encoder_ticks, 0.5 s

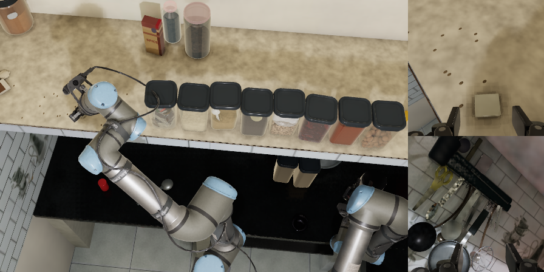R joints 85 -38 135 -288 -92 -36, 538 -236 451, 97 -13 23, -24 -80 56, 50. L joints -17 -100 -41 -95 87 6, 325 850 925, 24 52 -82, 91 -42 -1, 60. Camera -325 240 2228, 45 12 -89, 27 -96 0
3015,1615,3582,-1233,997,1643,50,1853,910,1581,965,3035,2121,60

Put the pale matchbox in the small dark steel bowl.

3015,1615,3582,-1233,997,1643,50,1841,915,1514,1023,3047,2095,60
